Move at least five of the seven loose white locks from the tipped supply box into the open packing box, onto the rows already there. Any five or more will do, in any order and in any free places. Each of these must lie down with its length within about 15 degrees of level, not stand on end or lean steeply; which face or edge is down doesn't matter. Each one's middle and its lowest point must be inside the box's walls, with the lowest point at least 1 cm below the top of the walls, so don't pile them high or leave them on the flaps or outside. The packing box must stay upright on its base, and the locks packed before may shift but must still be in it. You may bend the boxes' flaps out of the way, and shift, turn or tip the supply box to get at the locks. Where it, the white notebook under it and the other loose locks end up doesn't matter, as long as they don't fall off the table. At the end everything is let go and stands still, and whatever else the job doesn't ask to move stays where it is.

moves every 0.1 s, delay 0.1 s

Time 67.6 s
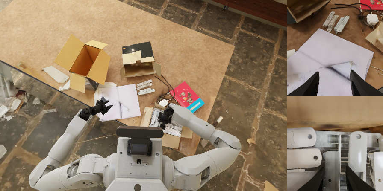C569 R537847318477592469407489535030e631776267 L440814351566553553564499423045e359780223

hold
R501488500
R502475501
R494464502501502500500
R488460502501504499500
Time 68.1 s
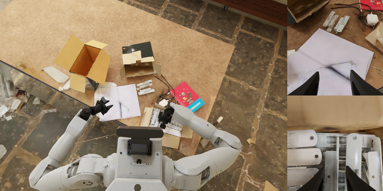C569 R537842318477592468407489535030e631775267 L440814351566553553564499423045e359780223

R476473504501505499500
R467487508501507499500
R461494510501507500500
R465497517501507500500e478509525
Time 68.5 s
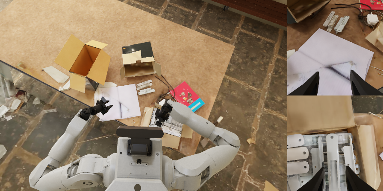C569 R528832321476593472410490543030e628775273 L440814351566553553564499423045e359780223

R472499525502508498500e480504527
R476497532502509498500
R476496534502508499500
R476499530502507499500
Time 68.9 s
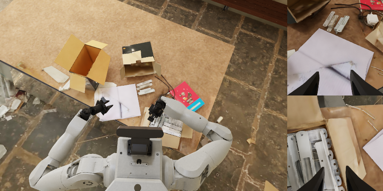C569 R518831331475594476416492553030e620778282 L440814351566553553564499423045e359780223

R477500530502508498500e478501525
R485499519501505499500e488495519
R486497522501505499500
R484498528501507499500
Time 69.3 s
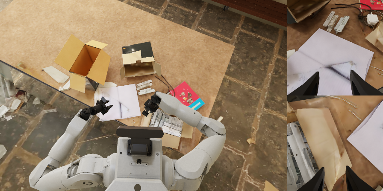C569 R510832340475595480420492560030e612780290 L440814351566553553564499423045e359780223

R479501532501508499500
R483499519501504500500
R486499520501505499500e486495516
R488502528501508498500e484494519
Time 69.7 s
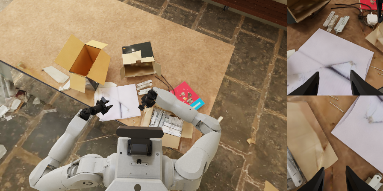C569 R504832350475595482426493566030e605780297 L440814351566553553564499423045e359780223

R486500537501509498500
R483499537502508499500
R484501535501508499500
R488503536501508499500
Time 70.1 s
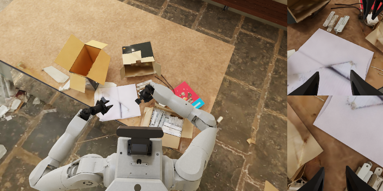C569 R500832363476596486434494574030e598779303 L440814351566553553564499423045e359780223

R490503537502508499500
R490502538502508498500
R490502537501509498500
R492501523501505499500
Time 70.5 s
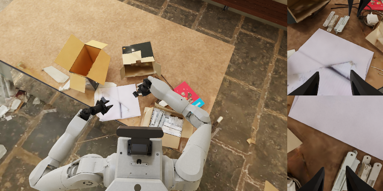C569 R497834378477597490442494582030e590778309 L440814351566553553564499423045e359780223

R492501523501505499505
R492503529501507499505e480493513
R491504537501509498500e474492516
R492499523501505499500
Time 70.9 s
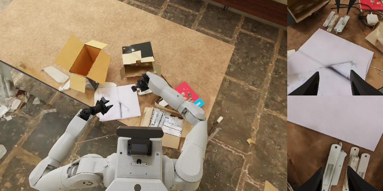C569 R496836389478597494450494586034e582777314 L440814351566553553564499423045e359780223

R490499522501505500500
R492502525501506499500
R494504529501507499500
R492501523501505499500
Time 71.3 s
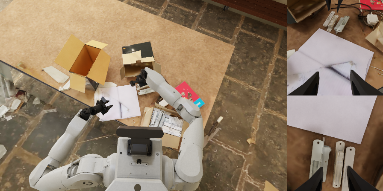C569 R493836399478598497457493590034e574775318 L440814351566553553564499423045e359780223

R494499513
R495504508
R497510505500501500500
R498512505
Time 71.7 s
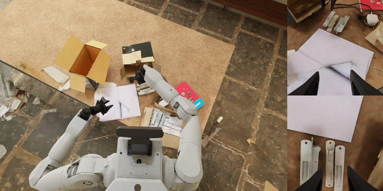C569 R491837405479598499461493592034e568774320 L440814351566553553564499423045e359780223

R497510503500501499500
R496508503
R496508502
R497509502500501500500
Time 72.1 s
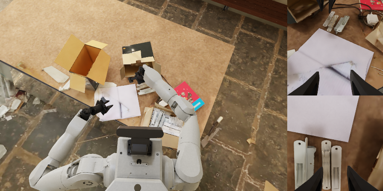C569 R490840407479598499462493592034e565774321 L440814351566553553564499423045e359780223

R498509502
R499506501
R499503500
R499502499
